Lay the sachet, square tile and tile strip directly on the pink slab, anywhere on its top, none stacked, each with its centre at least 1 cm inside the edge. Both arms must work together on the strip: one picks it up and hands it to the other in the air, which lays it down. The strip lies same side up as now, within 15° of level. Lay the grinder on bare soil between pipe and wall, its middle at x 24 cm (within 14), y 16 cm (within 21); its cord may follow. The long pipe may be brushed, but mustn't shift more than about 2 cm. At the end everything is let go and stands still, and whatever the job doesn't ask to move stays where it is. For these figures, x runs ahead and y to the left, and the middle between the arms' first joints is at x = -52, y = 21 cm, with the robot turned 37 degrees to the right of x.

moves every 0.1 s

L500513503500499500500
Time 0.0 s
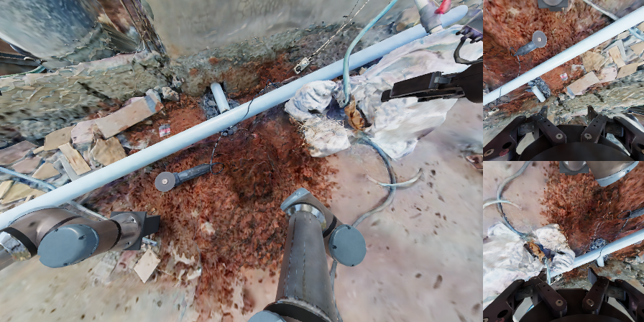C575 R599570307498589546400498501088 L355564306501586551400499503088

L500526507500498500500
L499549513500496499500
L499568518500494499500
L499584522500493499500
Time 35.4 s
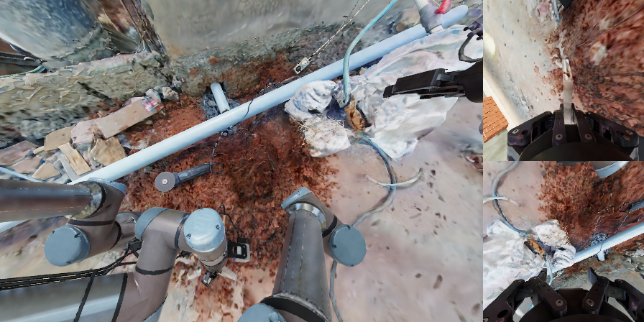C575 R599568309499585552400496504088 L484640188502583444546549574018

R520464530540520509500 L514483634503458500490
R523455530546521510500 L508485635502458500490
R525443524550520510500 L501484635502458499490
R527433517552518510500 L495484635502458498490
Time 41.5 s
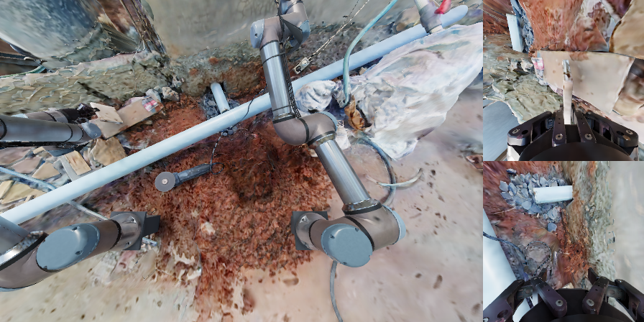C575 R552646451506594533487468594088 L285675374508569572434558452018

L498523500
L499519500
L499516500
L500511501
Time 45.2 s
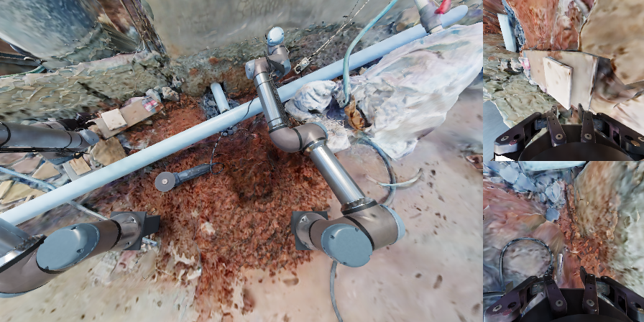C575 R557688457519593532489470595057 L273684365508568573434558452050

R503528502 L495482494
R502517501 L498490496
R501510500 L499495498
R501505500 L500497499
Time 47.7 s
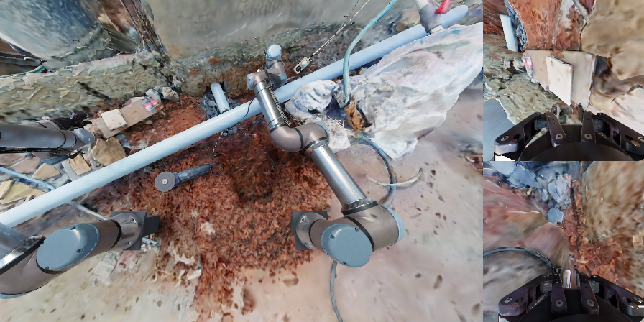C575 R556708458513595529488472595030 L273680364508568573434558452050

R502504502500500500494
R502502502
R502500501501500500475
R501499501501500500476
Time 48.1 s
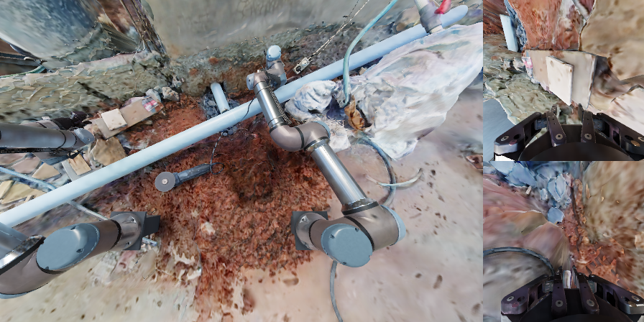C575 R556709459513595530488472595024 L272680364508568573434558452050

R501498501501500500476
R502502499500500499476
R502503499499500499490
R501503499
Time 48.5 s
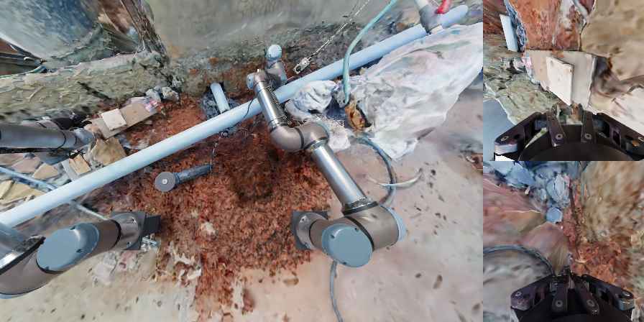C575 R556708459514594530488471595001 L272680364508568573434558452050

R501503499
R501503499
R501503499
R501503499
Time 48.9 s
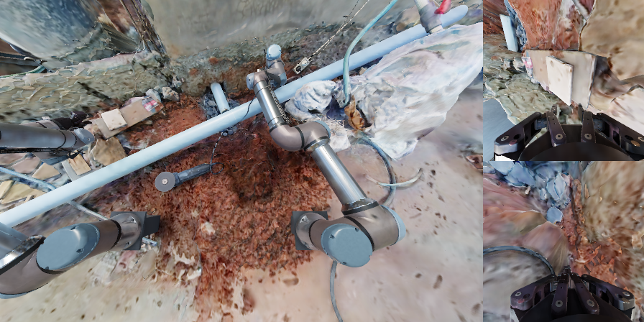C575 R556708459514594530488472595001 L272680364508568573434558452050

R501503499
R501503499
R501503499
R501503499
R501502499
R501502499
R501502499
R501502498
R501503498
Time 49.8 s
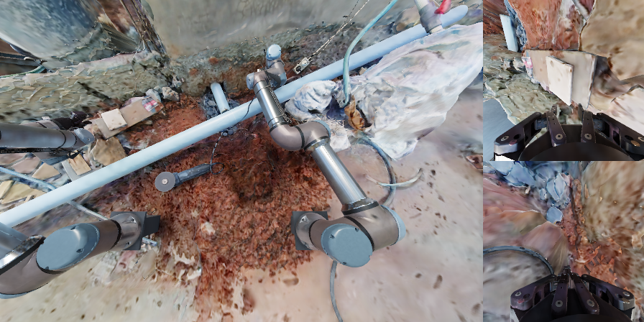C575 R556708459514594530488472595001 L272680364508568573434558452050

R501502499
R501503499
R501503499
R501503499
R501503499
R501503499
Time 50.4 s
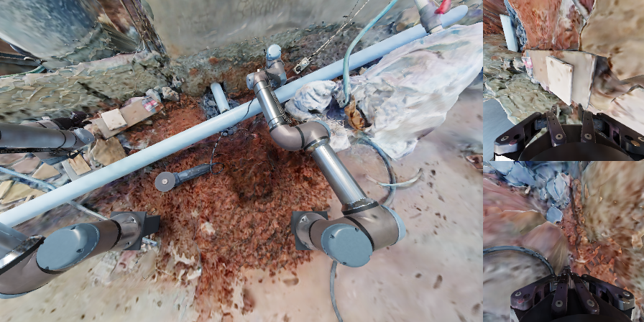C575 R556708459514594530488472595001 L272680364508568573434558452050

R501497497499500500516
R501491494499500500516
R502487492499500500534
R502483492500500500534
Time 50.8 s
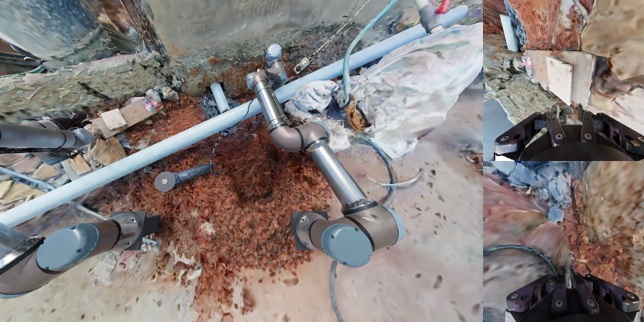C575 R557707458514595529487473595015 L272680364508568573434558452050

R501484494500500501522
R500489496500500501518
R500493498500500501505
R500496499
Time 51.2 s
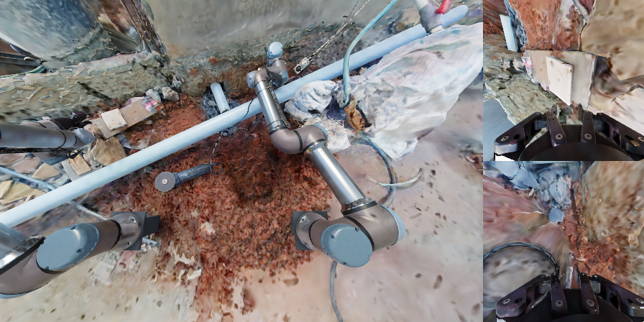C575 R557705457514595529488472595035 L272680364508568573434558452050

R500498500
hold
hold
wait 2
R503502504501503501500
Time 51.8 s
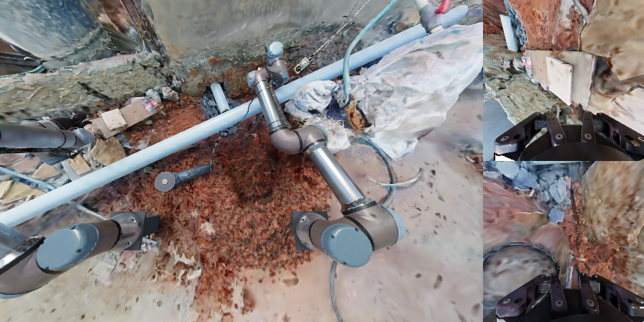C575 R557704457513595529488472595035 L272680364508568573434558452050

R507506507501506503500
R509507509502508504494
R510505511502509505494
R508504509502507504494
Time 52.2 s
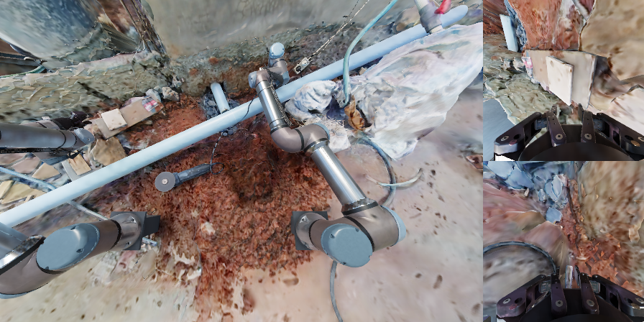C575 R559707458512595529494471596032 L272680364508568573434558452050

R505502506501505503490
R503499504501503502500
R501498502
R500497502
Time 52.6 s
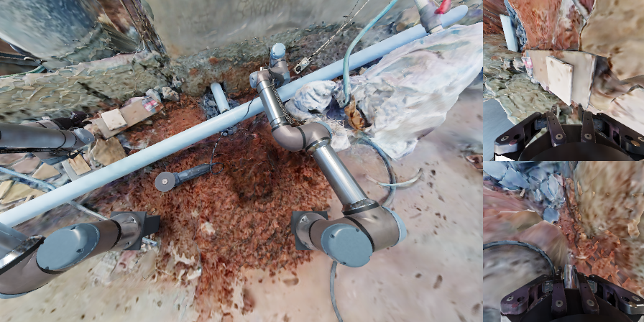C575 R560708459511595529498471596025 L272680364508568573434558452050

R500497501
R500497501
R500497501
R500498501
R500498501
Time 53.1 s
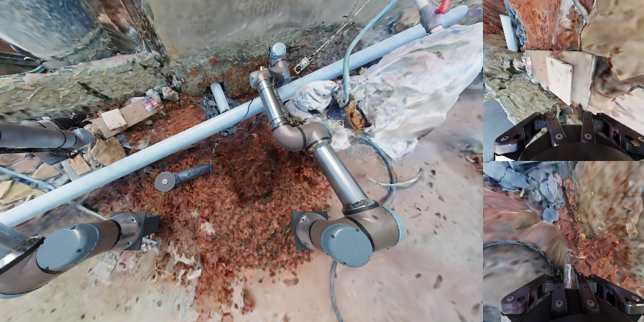C575 R560707459511595530498470595024 L272680364508568573434558452050

hold
hold
hold
hold
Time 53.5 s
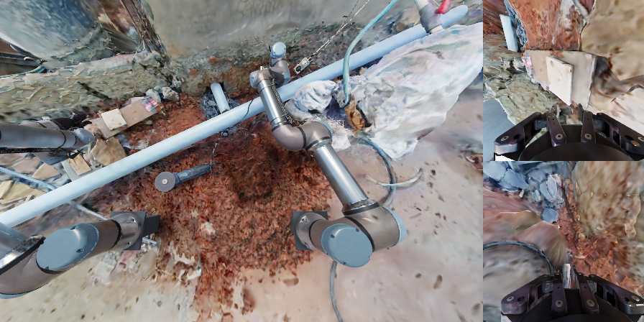C575 R560707460511595530498470595024 L272680364508568573434558452050

R500504500
R500506501500498500500
R500508502
R501509502
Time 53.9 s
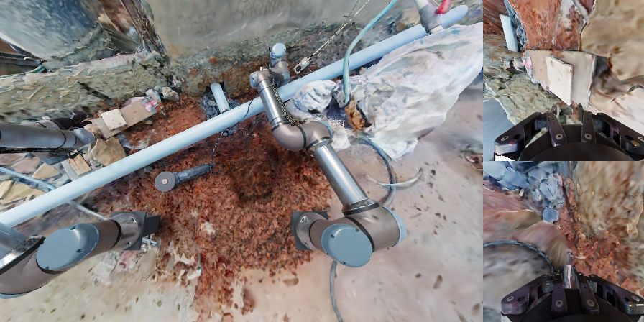C575 R560708460511595530497470595024 L272680364508568573434558452050

R500507502
R500505501
R500503501500499500476
R500501500500499500476
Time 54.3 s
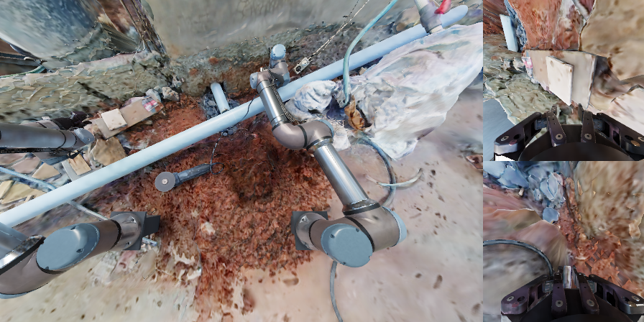C575 R560709460511595530496470595024 L272680364508568573434558452050

R500501500500499500476
hold
R500501499500500500481
R500502499500500500481
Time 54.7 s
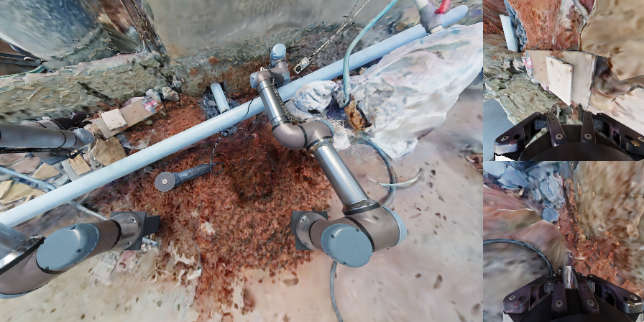C575 R560709460510595530496470595019 L272680364508568573434558452050

R501503499500500500481
R500503499
R500502499
hold
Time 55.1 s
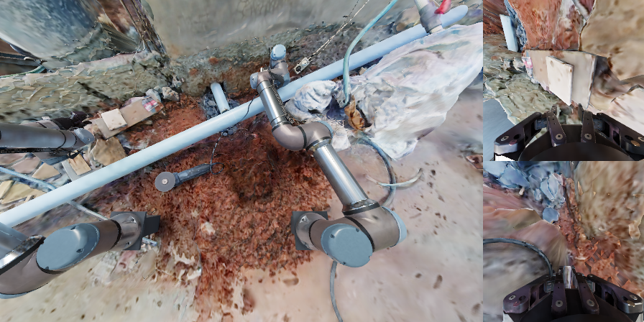C575 R560709460510595530496470595019 L272680364508568573434558452050

hold
hold
hold
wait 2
R500487499
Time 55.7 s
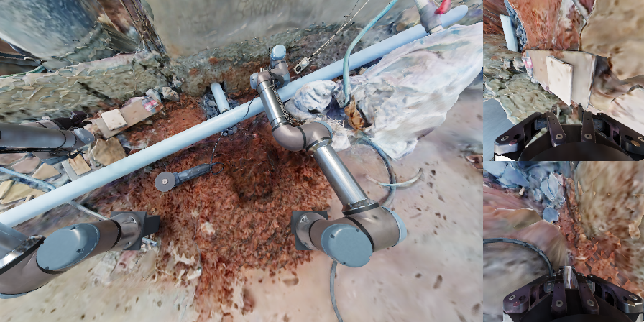C575 R560709460510595531496470595019 L272680364508568573434558452050

R499473498
R494445494
R489421491
R464417485499488499490
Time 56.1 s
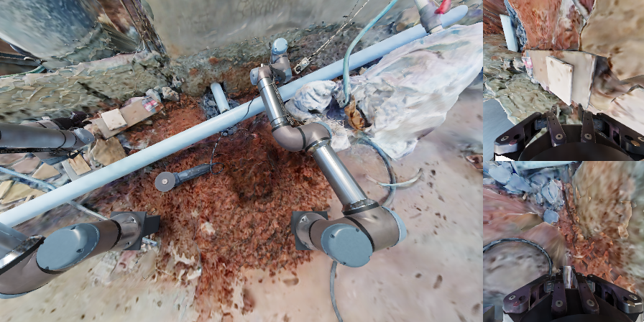C575 R559699459510595530495470595019 L272680364508568573434558452050

R441420480497475497490
R422426480497459494490 L503489495
R410427482498446493490 L506478491
R405431483500437492490 L517457488
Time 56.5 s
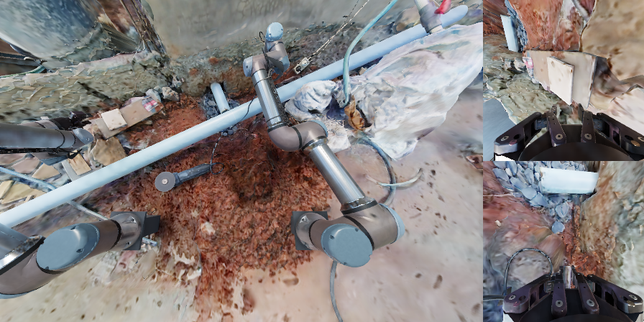C575 R545684454507595529473474593019 L273679364508568573434558452050

R403438482500432492490 L528439486
R400452477501430492490 L548434500497499494500
R397465472500429492490 L566434515495499488500
R395479464500429493490 L584447526491496480495
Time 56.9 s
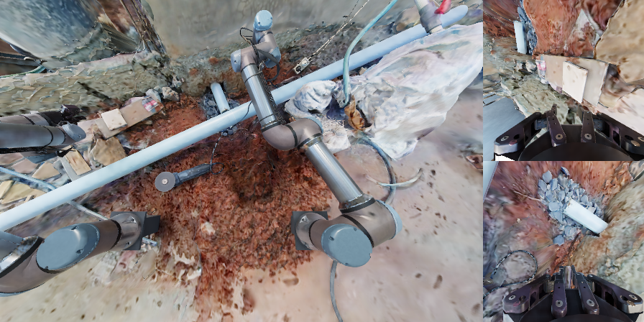C575 R519671449495596529421479557019 L283663363511569571437560451050

R393488459500429493490 L597460533487494475495
R391493453501428495490 L606473534483492472494
R390496449502428496490 L612483532479490471490
R389496444503428497490 L615489529476489471500
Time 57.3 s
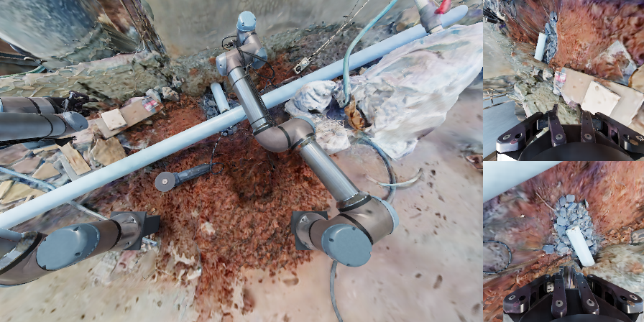C575 R493671438484596522401483502019 L308656371523574563454565440044

R389496440504428498490 L617493525474487472500
R390496435506428500490 L619495520472486473500
R391495431506429501490 L620496516471485475500
R392494427507429503490 L621497511469484477500
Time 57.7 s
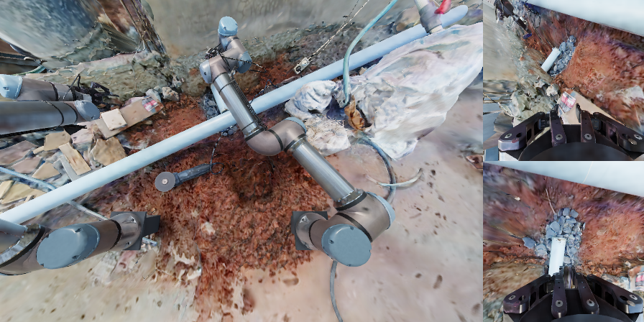C575 R466670423475596512418485445019 L336655377535580549477557422040

R394496423507430505490 L621497507468484479500
R396497419508431506490 L621496501467483482500
R399496416508433508490 L621496497466483485500
R404497415509435509490 L617495492467483488500
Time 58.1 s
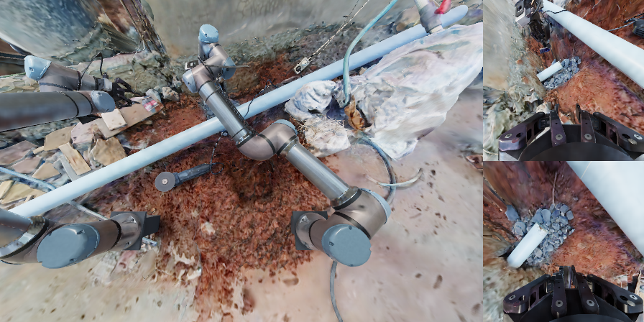C575 R441670404467594500462487408019 L365654378543585531497536407040

R408496415509438510490 L613494489468483490500
R419495422508445511490 L599494487471484493500
R430495429507452510490 L587494486475486495500
R446496443505463509490 L568494488480489497500
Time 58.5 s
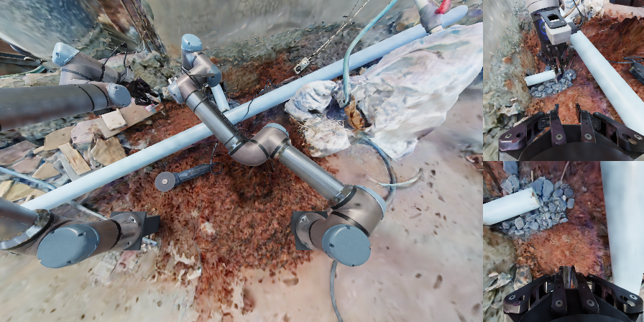C575 R421669385461592489509492401019 L390653375546588515511511401040

R459497455504471507490 L552495490485492499500
R473498470503481505490 L534496493490495500500
R483499482502489503490 L520497496494497500500
R491499490501494502490 L511498498497498500500
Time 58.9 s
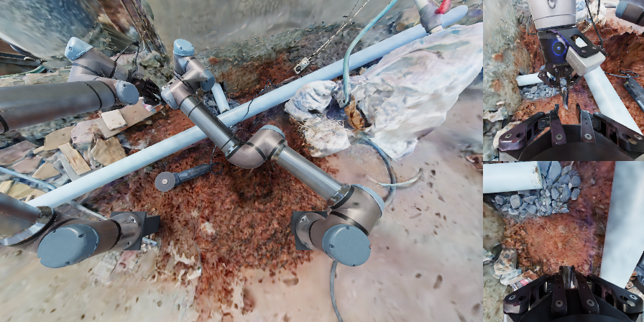C575 R413669376460590484528495404019 L400653373546589509516501401040

R495498496501497501490 L505498499
R497497498 L502498500
R498498499 L501498500
R499498500
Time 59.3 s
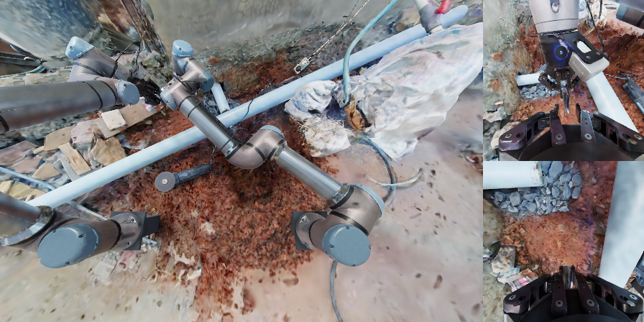C575 R413669375460590483530496405019 L401652373546589508517500401040

R499498500
R500498501
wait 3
L502508501498499503500
L504515502496498505500
